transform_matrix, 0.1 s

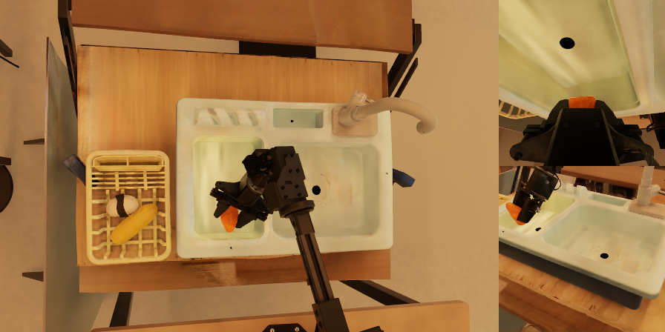R 293 132 95, -55 28 -79, -42 -91 -3, 30. Camera 342 260 796, 4 -22 -97, 2 -98 22
matrix: 0.719 -0.422 -0.552 0.293 -0.316 -0.906 0.281 0.132 -0.619 -0.027 -0.785 0.095; gripper: 0.030

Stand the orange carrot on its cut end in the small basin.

matrix: 0.661 -0.421 -0.621 0.292 -0.313 -0.907 0.282 0.136 -0.682 0.008 -0.732 0.079; gripper: 0.020
